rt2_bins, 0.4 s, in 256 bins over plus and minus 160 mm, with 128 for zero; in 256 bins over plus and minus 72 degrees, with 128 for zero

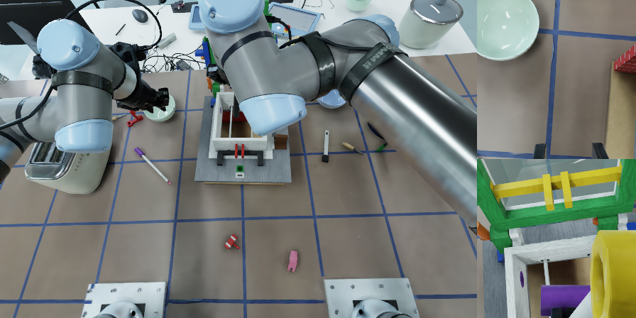R 581 -9 363, 42 2 -91, -15 -98 -9, 18. L 585 230 287, 34 -3 -94, 10 -99 6, 33. Camera 182 -28 795, 41 4 -91, -2 -100 -6

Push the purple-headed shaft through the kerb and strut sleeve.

0 137 127 95 126 128 130 255 130 181 86 139 150 170 161
